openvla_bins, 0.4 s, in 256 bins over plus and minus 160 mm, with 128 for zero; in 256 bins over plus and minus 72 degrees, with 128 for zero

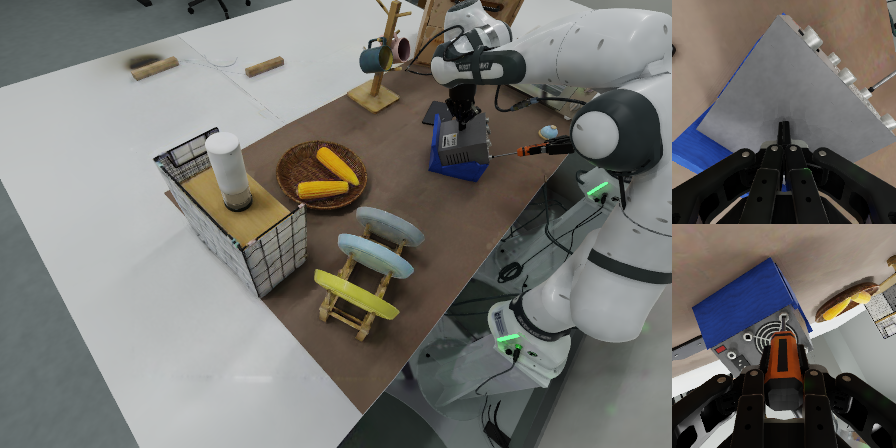R 586 -220 900, -85 8 51, -44 40 -80, 25. L 404 -313 974, 30 60 74, 43 61 -67, 0. Camera 743, 8 -55 -83

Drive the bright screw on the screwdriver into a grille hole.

139 127 121 127 128 129 1 128 128 128 128 128 128 0
